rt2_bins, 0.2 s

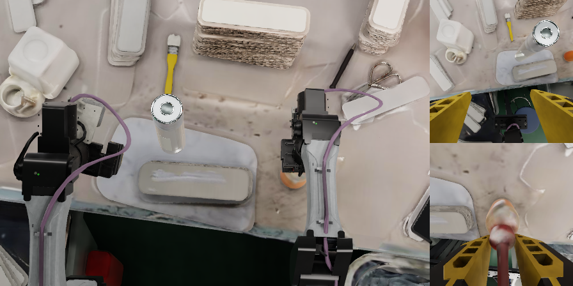R 399 -137 125, -1 0 -100, 24 -97 0, 34. L 277 281 297, 47 2 -88, 2 -100 -2, 94. Camera -16 -40 1476, 29 7 -95, 26 -96 1

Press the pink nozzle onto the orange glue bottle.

0 128 128 129 128 127 128 255 128 128 128 128 128 128 0
